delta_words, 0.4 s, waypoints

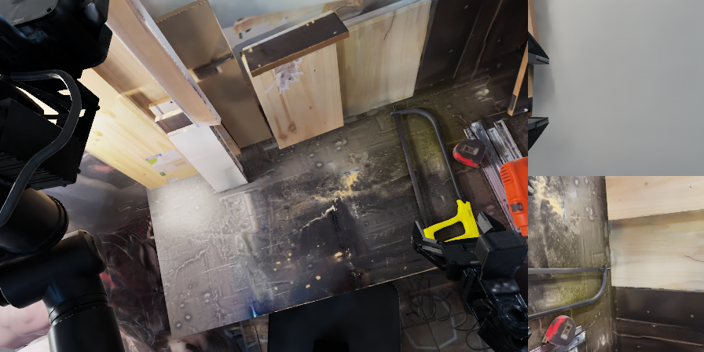R 217 644 40, -11 58 81, 99 -1 14, 107. L -238 199 272, -5 19 98, 100 0 6, 52. Camera 852, -21 96 20, 98 22 0

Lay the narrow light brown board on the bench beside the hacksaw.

R left 11 up 2 away 7 tipaway 3 cw 1 L right 75 down 51 near 22 tipnear 1 cw 6 close 41
